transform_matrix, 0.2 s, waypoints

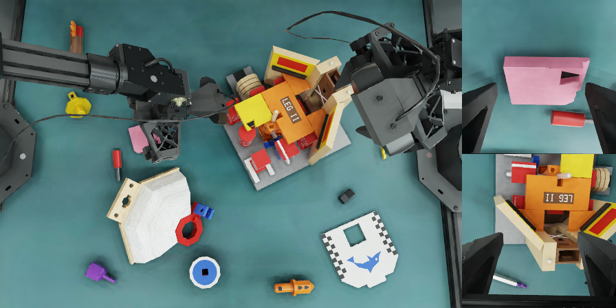R 23 -167 256, 2 40 -92, 84 49 23, 61. L 42 160 20, -12 37 -92, -95 -31 -1, 70. Camera -158 14 784, 21 -3 -98, 0 -100 3
right matrix: -0.541 0.841 0.017 0.023 0.774 0.489 0.402 -0.167 0.330 0.231 -0.915 0.256; gripper: 0.061
left matrix: 0.291 -0.949 -0.117 0.042 -0.872 -0.314 0.375 0.160 -0.393 -0.007 -0.920 0.020; gripper: 0.070

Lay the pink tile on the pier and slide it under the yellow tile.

right matrix: -0.540 0.842 0.015 0.022 0.777 0.492 0.393 -0.170 0.323 0.223 -0.919 0.252
left gripper: 0.030
